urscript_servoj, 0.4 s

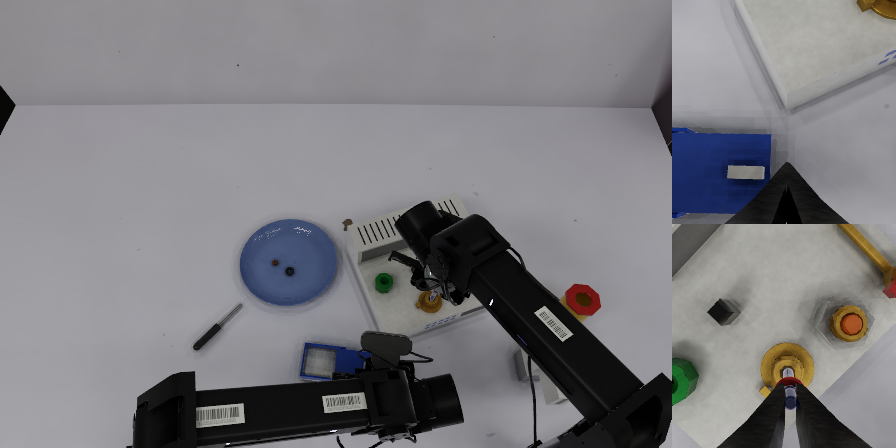R joints 32 93 86 -73 15 57, 294 -166 131, 27 -12 -96, -42 -91 -1, 7. L joints -79 113 90 -56 -33 -71, 171 -80 72, 57 -5 -82, -8 -100 0, 2. Camera -45 -5 877, 52 2 -85, 2 -100 -1
servoj([0.5566, 1.6201, 1.4987, -1.2816, 0.2564, 0.9873]) # right
rq_move(234) # right
servoj([-1.3764, 1.9695, 1.5708, -0.9860, -0.5818, -1.2363]) # left
rq_move(250) # left

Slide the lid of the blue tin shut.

servoj([0.5552, 1.6169, 1.3601, -1.1475, 0.2546, 0.9831]) # right
rq_move(255) # right
servoj([-1.3652, 1.9812, 1.4571, -0.8482, -0.5779, -1.2126]) # left
rq_move(251) # left
